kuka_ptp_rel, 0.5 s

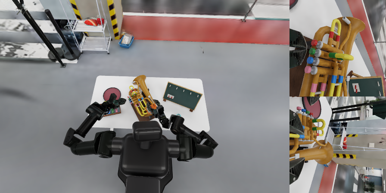R joints -10 -50 40 -145 -53 31 -41, 424 -27 250, 84 45 -29, 48 -88 1, 51. L joints 1 60 -9 -119 45 35 -20, 478 213 143, 58 -58 -57, -71 -70 0, 0. Camera -147 -10 1415, 47 3 -88, 5 -100 -1

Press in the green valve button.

R: PTP_REL {A1 -8.05, A2 13.64, A3 6.14, A4 5.63, A5 0.54, A6 8.80, A7 -4.31}
R: GRIP(59.8)
L: PTP_REL {A1 0.00, A2 -0.06, A3 0.00, A4 0.03, A5 -0.06, A6 0.13, A7 -0.08}
